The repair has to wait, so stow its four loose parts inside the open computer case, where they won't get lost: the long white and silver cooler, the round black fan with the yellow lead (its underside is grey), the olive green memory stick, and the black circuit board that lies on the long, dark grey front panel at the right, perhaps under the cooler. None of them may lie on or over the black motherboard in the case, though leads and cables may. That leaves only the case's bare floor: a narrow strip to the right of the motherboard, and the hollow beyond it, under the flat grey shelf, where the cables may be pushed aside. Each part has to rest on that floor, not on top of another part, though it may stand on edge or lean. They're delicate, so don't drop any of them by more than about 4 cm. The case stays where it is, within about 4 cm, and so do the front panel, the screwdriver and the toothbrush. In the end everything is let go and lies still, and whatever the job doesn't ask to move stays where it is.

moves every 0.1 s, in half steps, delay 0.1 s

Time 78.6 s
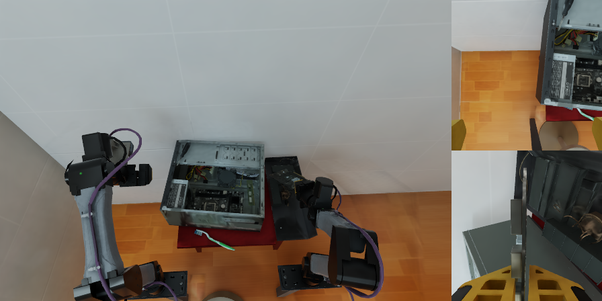C555 R569730371481558579515582444003 L423670348499587549600498504093

R500492504
R500496502
R500496502
R500498502
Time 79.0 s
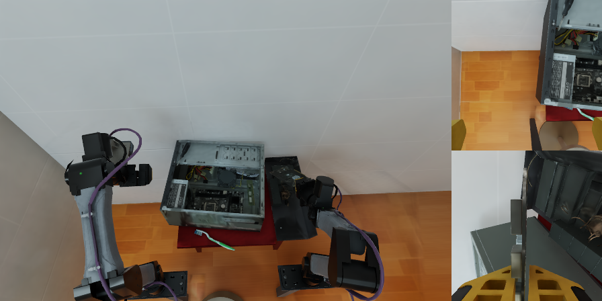C555 R570729371481557580514582445003 L423670348499587549600498504093

hold
hold
R498504498
R498506496
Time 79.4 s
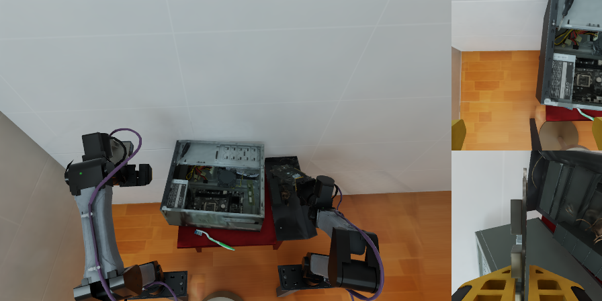C555 R570728372481555581514583447003 L423670348499587549600498504093

R498508496
R498508496
R495490486497486490497
R490470477497474480497
R486454469496462472497
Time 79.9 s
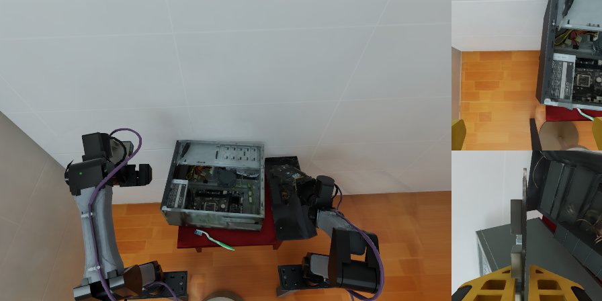C555 R569728371479556581518583447003 L423670348499587549600498504093

R484442471496456468497
R486444469495454466497
R487456459491452465497
R485462453489452465497
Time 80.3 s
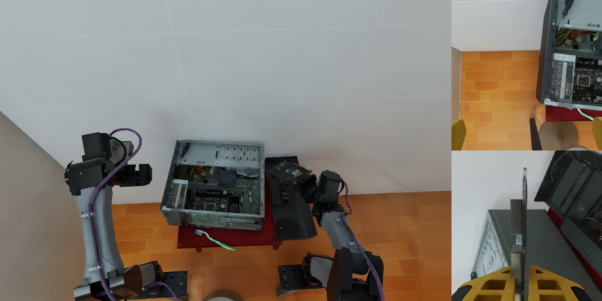C555 R567716369473556578541580457003 L423670348499587549600498504093

R484462451489452465497
R482456451489450463497
R482454449491450463497
R484452447491450465497
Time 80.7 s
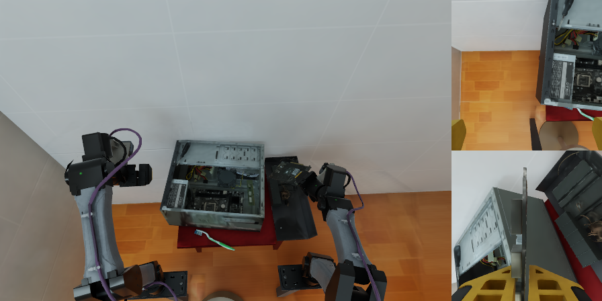C555 R565707366468562571563570467003 L423670348499587549600498504093

R482454445491450465497
R482454443488450467497
R482454443488450467497
R480456440488450467497
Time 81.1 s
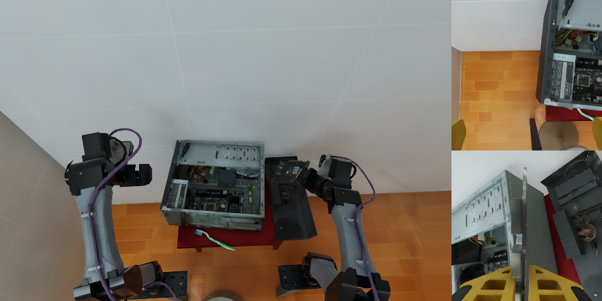C555 R564696361465568565582556485003 L423670348499587549600498504093

R478460440486450467497
R462474443482456471497
R444484446476462472497
R427502452472476476497
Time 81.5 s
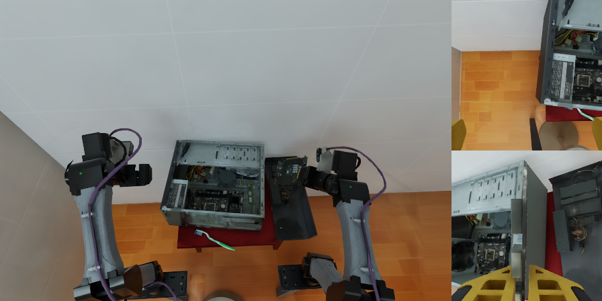C555 R558688357462572558589545502003 L423670348499587549600498504093

R427512462470490478497
R434518471469502480497
R441522480471512482497
R445520486473518480497
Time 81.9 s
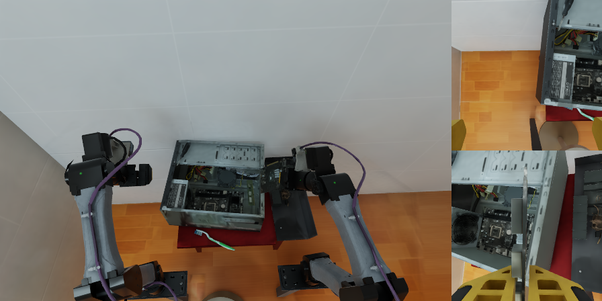C555 R542688354461579547592539510003 L423670348499587549600498504093

R445520488473520480497
R453534490474520478497
R460550493474520474497
R475558492474520472497
